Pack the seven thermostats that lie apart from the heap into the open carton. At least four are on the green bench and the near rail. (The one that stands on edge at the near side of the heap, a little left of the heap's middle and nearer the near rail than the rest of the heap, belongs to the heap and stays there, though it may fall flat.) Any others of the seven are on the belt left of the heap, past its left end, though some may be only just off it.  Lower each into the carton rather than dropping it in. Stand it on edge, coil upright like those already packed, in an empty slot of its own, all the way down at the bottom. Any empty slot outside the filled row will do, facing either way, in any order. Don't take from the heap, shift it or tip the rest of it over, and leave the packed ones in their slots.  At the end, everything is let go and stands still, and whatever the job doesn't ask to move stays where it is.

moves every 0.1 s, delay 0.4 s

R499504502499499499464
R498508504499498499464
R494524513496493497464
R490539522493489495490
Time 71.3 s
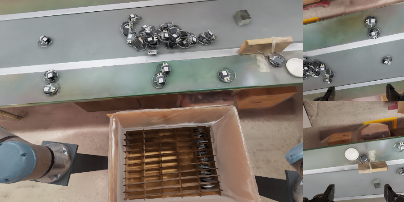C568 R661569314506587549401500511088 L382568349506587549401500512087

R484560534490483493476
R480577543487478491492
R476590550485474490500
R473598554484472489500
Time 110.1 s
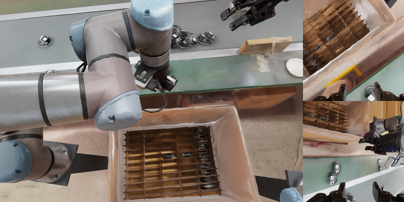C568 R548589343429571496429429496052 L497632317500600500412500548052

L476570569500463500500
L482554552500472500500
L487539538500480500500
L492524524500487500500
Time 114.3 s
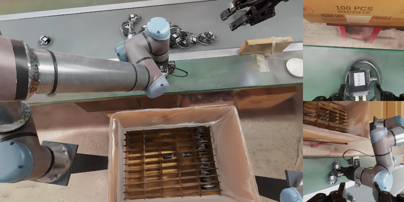C568 R548589343429571496429429496052 L501678352502600502401503486052

L500500501502499498460
L500499501501499499460
L500499501500500500460
hold
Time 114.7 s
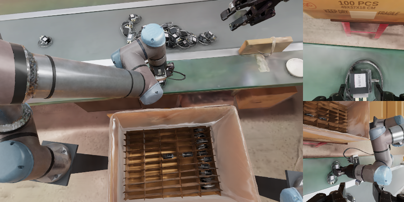C568 R548589343429571496429429496052 L501680352507599507402508484052

L500499500500500500460
L500499500500500500461
R498502500 L500496500500500500461
R496504499 L500494500500500500461
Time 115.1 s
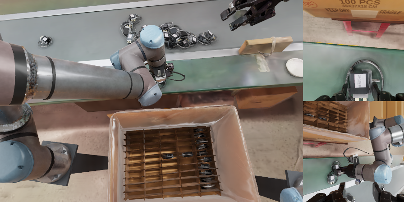C568 R548589343429571496429429496052 L501680352508599508402509483041

R487513499 L500483500
R478523498 L500473500
R466535497 L499458498499496495490
R457545497 L497447496499492491490
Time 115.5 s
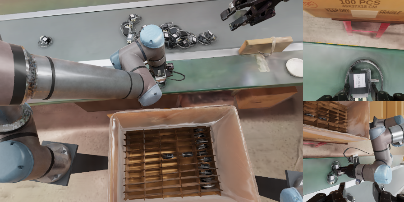C568 R548589344429571496429429496052 L501679352508599508402509483039

R450552496 L494438492496482480490
R445556496 L490433487493473471490
R444558495 L487430483487465461490
R443558495 L484428479482459454490
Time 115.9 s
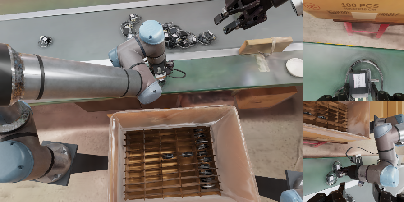C568 R542595343429571496429429496052 L501672352510599508402511482039

R446556495 L486432478478460453490
R449552495 L489436478475463453490
R457545496 L497449482478471462490
R464538496 L503461486482479470490
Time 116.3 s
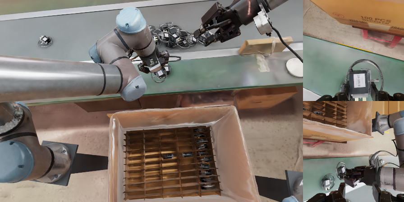C568 R530606343429571496429429496052 L499658349529595507412529462039

R474528497 L506475491488487481490
R482520498 L508485495492493489490
R489513498 L506493497496496494490
R494508499 L504498499498498497490
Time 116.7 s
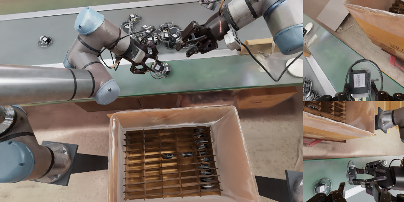C568 R518618342429571496429429496052 L497642345561579504444547432039

R497505499 L502500499
R499503499
R500502499 L500502499
R500502499 L500502499
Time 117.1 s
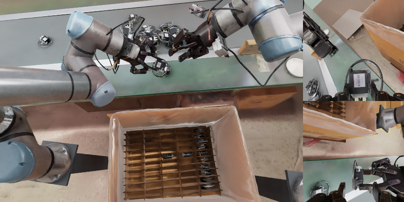C568 R513623342429571496430429496052 L499637343570571504456548424039

R500502499 L500502499
hold
hold
hold
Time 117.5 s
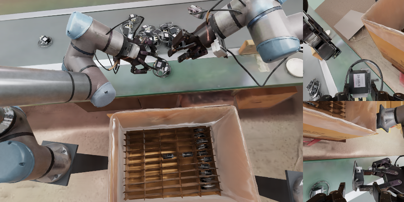C568 R513624342429571496429429496052 L499637343571570504457548423039

hold
hold
R498502500
R495504500
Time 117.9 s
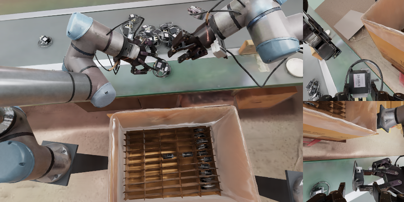C568 R513624341429571496429429496052 L499637343571570504457548423039

R489510500502499500500
R483516499503498500500
R478520499504497500500
R475523498504496500500
R477520499504497500500
R481516500503497500500
R487510500503498500500
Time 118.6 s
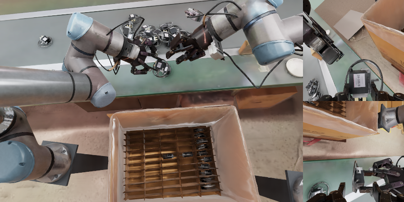C568 R510627341430571496429429494052 L499637343571570504457548423039

R492506501
R496503501501499500460
R498501501501500500460
R499499501500500500460
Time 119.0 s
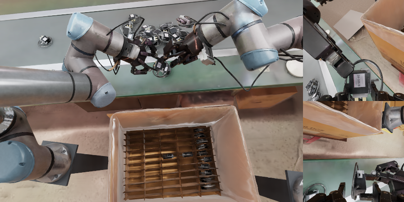C568 R505632341430571496429430491052 L499638343571570504457548423039

hold
R499499501500500500460
R500499501500500500473
R500499500500500500473
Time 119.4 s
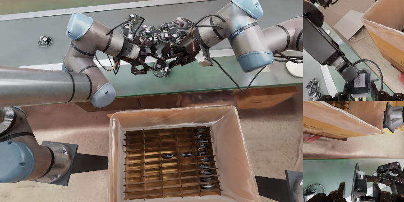C568 R504633341430571496429430490046 L499637343571570504457548423039

R500499500500500500473
hold
L500500500500500500514
L500500500500500500513
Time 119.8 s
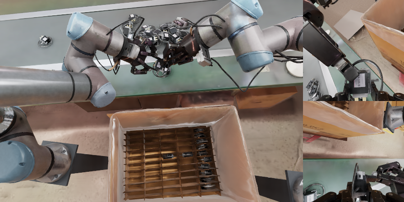C568 R504633341430571497429430490027 L499637343571570504457548423039

L500500500500500500513
L500500500500500500513
R502497500 L498498500500500500513
R504495500 L496496500
R508487495502498499490 L489490500
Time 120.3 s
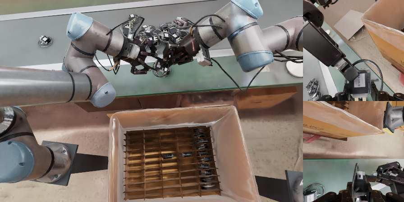C568 R504633341430571497429430490027 L499637343571570504457548423039

R512479491504497498490 L482485500500501501500
R508471473509491495490 L478485502502503504500
R503466457513486492490 L476486505503504506500
R491463434518479488490 L482495510505507510500
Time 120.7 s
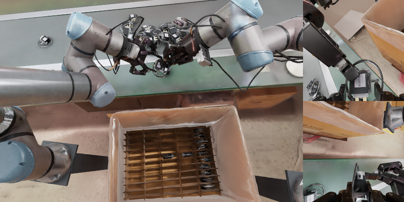C568 R504633341430571496429430490027 L499637343571570504457548423052

R481462417522473484490 L488504515507509513500
R475468403524468482490 L494513519509512515500
R472473395525465480490 L498519522510514517500
R471483390525462480490 L500523523510515518500
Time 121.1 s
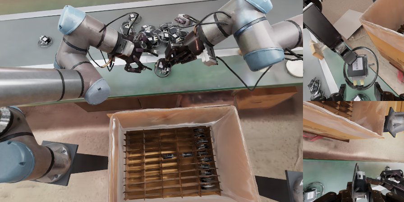C568 R505625334434575497427435478027 L494633344569573504454548425052

R472492387524460479490 L501526524509516519500
R473501385522459479490 L502527523509516519500
R475507383520458479490 L503528523508517519500
R477517389518457479490 L503528523507517519500
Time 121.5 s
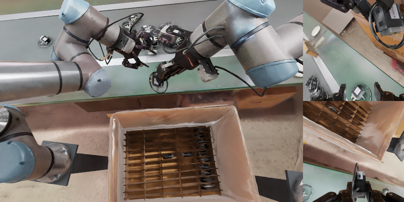C568 R498619311448585497429454447027 L492636348559580503441547434052

R480525394516456479490 L503528524507517519500
R485545411514456479490 L503528524506518519500
R489564425512455478490 L503528524506518519500
R495584444509457479490 L503528523505518519500
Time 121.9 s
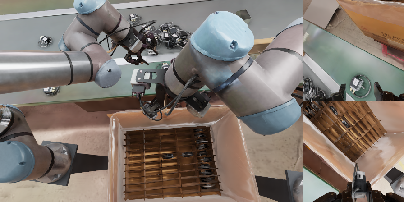C568 R491619283465594497446477419027 L493642354547588502426541447052

R498599458507459480490 L503528523504519519500
R501609472504466483490 L503528523503519519500
R502616481503473486490 L503528523503519518500
R503618487501482491490 L503527523502519518500
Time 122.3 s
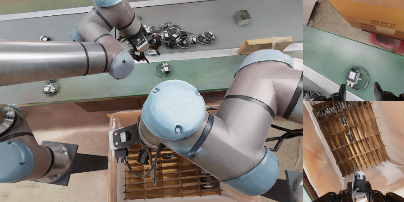C568 R488629264481598498473493404027 L494648359534594502415532459052

R503617492501488494490 L503527523501519518500
R503608495500493497490 L503525521501517517500
R503600497500497498490 L502523519500516515500
R503583498 L502518514500512512500
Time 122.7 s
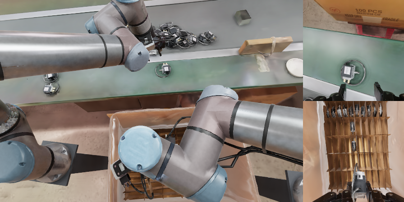C568 R487657256497600500504500400027 L495655366518598501404517476052

R502568499 L501513510500509508500
R502549499 L501509506500505505500
R502534499 L500506504500503503500
R502521499 L500504502
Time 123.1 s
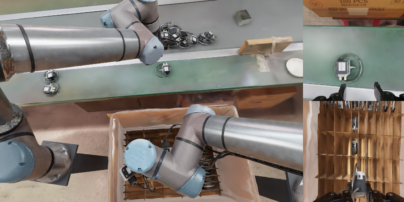C568 R487680255499600500509500400027 L496660370506600500401506488052

R502512499 L500503501
R502507499 L500502500
R501504499 L500502500
R501502500
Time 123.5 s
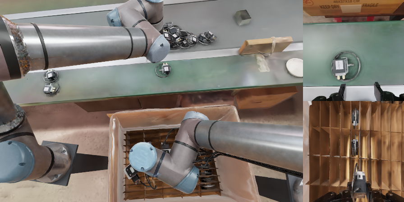C568 R487693255500600500509500400027 L496662372501600500400501494052

hold
hold
hold
hold
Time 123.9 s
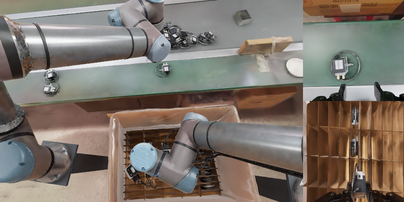C568 R488696255500600500509500400027 L496662372500600500400500495052

hold
R499502501 L502501499
R498505501 L505503498
R498507501 L507505497500499500500
R498510501 L509506497
R498511501 L510506497500498500500
R498512501 L510506497
R498512501 L511506497
R498513501 L511506497500498500500
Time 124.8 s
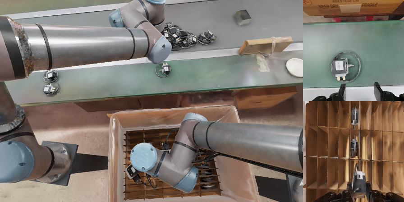C568 R488697255500600499509499400027 L497663372500600500400500495052

R498511503 L511506497
R498510504 L511507497
R498508506 L511507497500498500500
R498507507 L511507497
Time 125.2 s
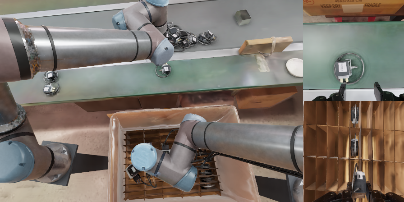C568 R488700255500600499509499400027 L499665371500600500400500493052

R498507505 L510508497
R499507504 L509508497
R499508502 L508509497500498499500
R499509502 L508509497
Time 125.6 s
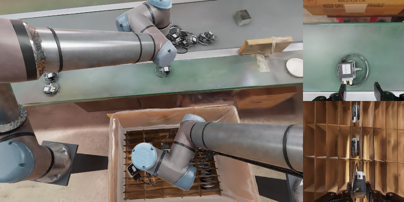C568 R488702256500600499509499400027 L501666370499600500400499492052

R499512501 L508510498
R499513501 L508511497
R498515501 L507511497
R498515501 L507511497
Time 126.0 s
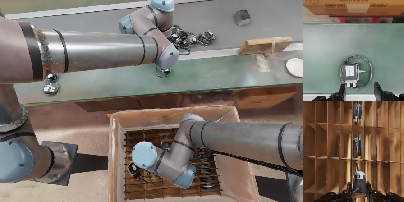C568 R488704256500600499509499400027 L504669369500600500400500491052

R498516501 L507511498
R498516500 L506511498
R499516500 L505511499
R499516500 L504511499
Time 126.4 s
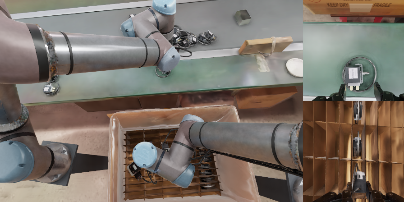C568 R488707257500600499509499400027 L505671369500600500401500490052

R499516500 L504512499
R499516500 L503512499
R498516501 L503513499
R498516501 L502513499
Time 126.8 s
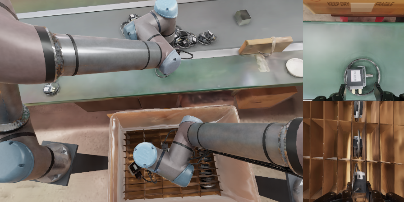C568 R488711257500600499509499400027 L507673368500600500401500490052

R498513501 L501510499
R499509501 L501507499
R499505500 L500504499
R499503500 L500502500
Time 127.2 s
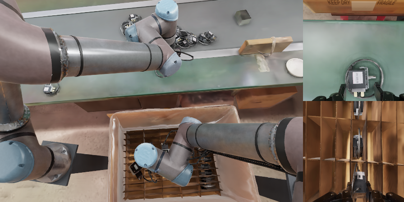C568 R488714257500600499509499400027 L508676368500600500401500490052

hold
hold
hold
hold
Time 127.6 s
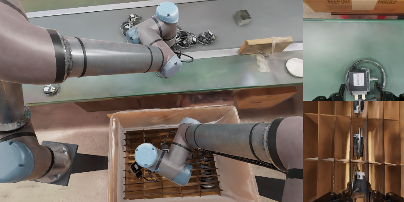C568 R488717257500600499509499400027 L508678368500600500401500490052

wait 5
R500499500500500500514 L500502500500499501500
R500499500500500500509 L500504501501498502500
R500499500500500500509 L501506501501498502500
R500499500500500500509 L501508502501498503500
R500499500500500500508 L501507501
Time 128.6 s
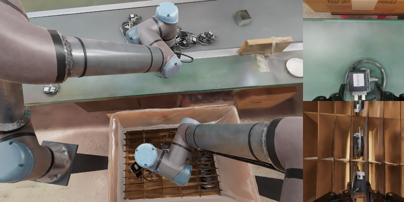C568 R487717257500600500509500400027 L508679368500600500401500490052

L501505501
R500495500 L501503500500500501460
R500491500 L501502500500500500460
R500474500 L501501500500500500460
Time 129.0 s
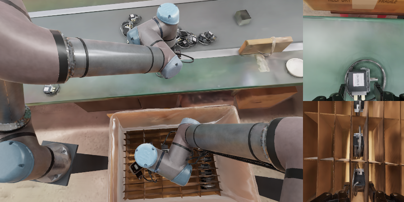C568 R487717257500600500509500400036 L508679368499600500401499488052

R501458500
R501435500500500500516 L501501500500500500460
R501416500500500500516 L501501500500500500461
R501402500500500500516 L501498499500500500461
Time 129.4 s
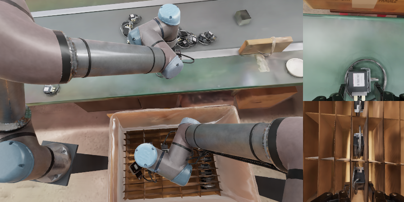C568 R487716257500600500509500400036 L508680369498600500401498488048

R501393500500500500516 L501495499500500500461
R502389500500500500506 L500482499
R501385500 L500470499500499499490
R501385502500501501500 L497453493501494494490
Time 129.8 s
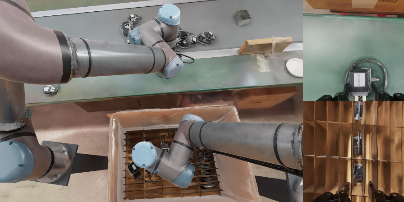C568 R487702257500600500509500400041 L508680369498600500401498488038

R502385503500503502500 L494441488501489489490
R504387512500510505500 L487434475499479477490
R507389519499516508500 L480430464497470468490
R512397534497526512500 L474428452493461457490
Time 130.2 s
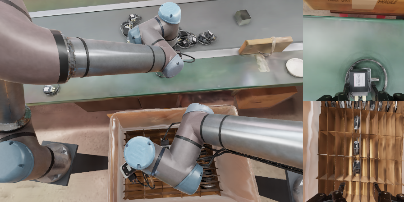C568 R487676257500600500509500400052 L508677368498600500401498487038

R516405546496534516500 L469427444488455450490
R523424561493540519500 L471430442484456449490
R529440573491544521500 L474434443481459450490
R536461584489545521500 L483446453482468458490
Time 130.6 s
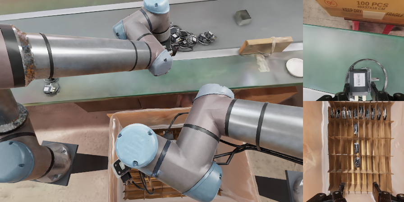C568 R488645260495600500500500400052 L505661362518598501407517468038

R541476593487545522500 L492457462484476467490
R544487599484545522500 L499471475489485478490
R546493602482545522500 L503482485493491486490
R545493604479545522500 L503490492496495493490
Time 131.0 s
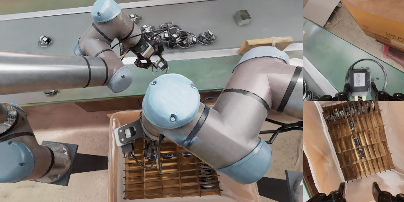C568 R493628273481598498472493404052 L500646351552585502434542438038

R543492606477546523500 L503494496498498496490
R539490607473546524500 L502497497
R536488607470546524500 L501499498
R527492597469542523500
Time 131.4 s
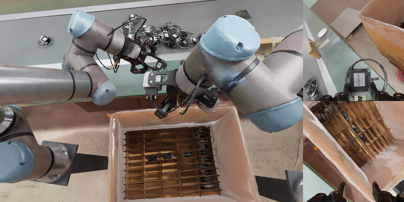C568 R503624296463593497441474423052 L499638344569572504455547424038

R518495588471537521500
R506503567477528516500
R496510549482520512500
R492513530489512507500
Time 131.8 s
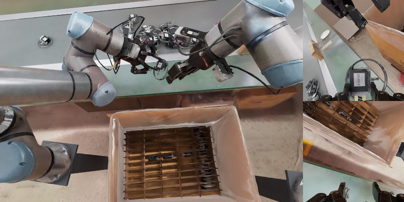C568 R513621324442581496425445464052 L499637343571571503457547423038

R490513517493507504500
R493510509497503502500
R495506505
R497504503
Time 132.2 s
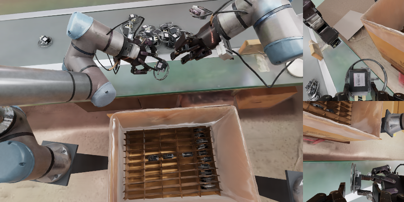C568 R515621338432573497428432490052 L499637343571570503457547423038

R498502502
R499502501
hold
hold
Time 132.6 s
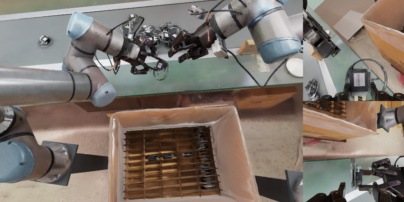C568 R513624341430571497429430496052 L499638343571570503457547423038

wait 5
R498502500
R496504500
R489511499
R484517499501499499500
R479522498
R476525498
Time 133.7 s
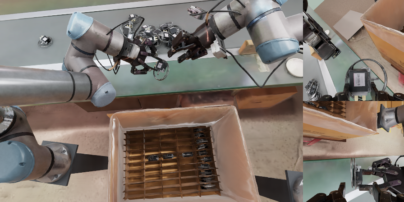C568 R512624342429571497429429496052 L499638343571571503457547423038

R479522498
R483518499501499499500
R489512500
R493507500
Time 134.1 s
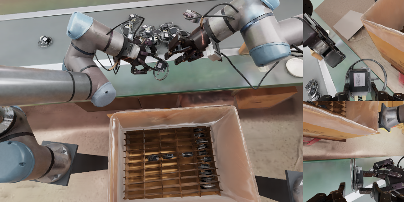C568 R508629341430571496429430495052 L499638343571571503457547423038

R497504500500500499460
R499502500500500499460
R499501500500500500460
hold
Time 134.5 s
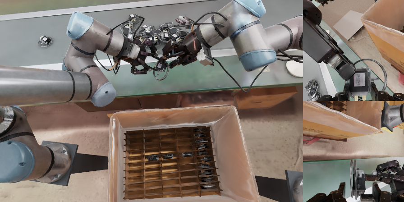C568 R505633341430572496429430494052 L499638343571571503457547423038

R500500500500500500460
R500500500500500500473
R500499500500500500473
R500499500500500500473
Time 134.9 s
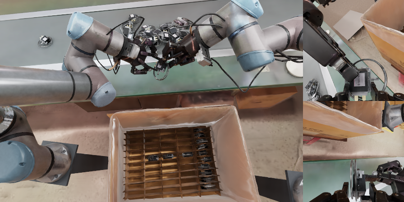C568 R504633341431572496428431494027 L499638343571571503457547423039

L500499500500500500514
L500499500500500500514
L500499500500500500514
L500500500500500500514
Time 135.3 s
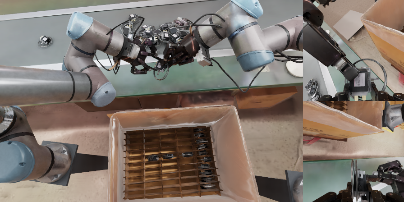C568 R504633341431572496428431494027 L499638343571571503457547423038

R502498500 L498498500500500500514
R504495500 L496496499
R509487495502499499490 L487490499
R515479491503497499490 L478485500
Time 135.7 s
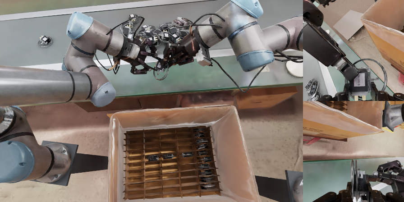C568 R504633341431572496428431494027 L499637343571571504457547423045

R516470473508492496490 L463484502501501503500
R516464456512487493490 L452485504502502505500
R511461434517480489490 L440494508503504508500
R505461415521475486490 L431503511504505510500
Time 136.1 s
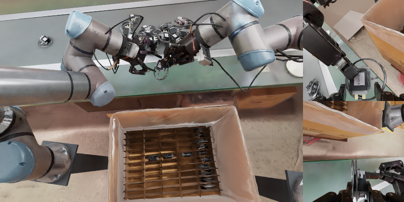C568 R505632340431572496428431493027 L498636343571570504457547423052

R501467402523470484490 L425512514504506512500
R499473393524467482490 L421518516505507513500
R500484387524465482490 L419522517505508514500
R501493384523463481490 L418524518505508514500
